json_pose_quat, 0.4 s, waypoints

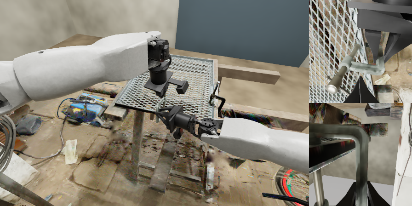R 589 51 861, 55 82 -18, -83 56 0, 14. L 613 44 934, 16 -9 -98, -87 47 -18, 0. Base. Camera 155 61 1333, 72 1 -69, 1 -100 0
{"right": {"position": [0.589, 0.051, 0.861], "rotation": [0.563, -0.362, 0.679, 0.300], "gripper": 0.014}, "left": {"position": [0.613, 0.044, 0.934], "rotation": [0.046, -0.510, 0.855, -0.080], "gripper": 0.000}, "base": [0.000, 0.000, 0.000]}

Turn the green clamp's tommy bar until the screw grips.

{"right": {"position": [0.589, 0.050, 0.861], "gripper": 0.000}, "left": {"position": [0.665, 0.053, 0.932], "rotation": [0.044, -0.524, 0.847, -0.075]}, "base": [0.000, 0.000, 0.001]}
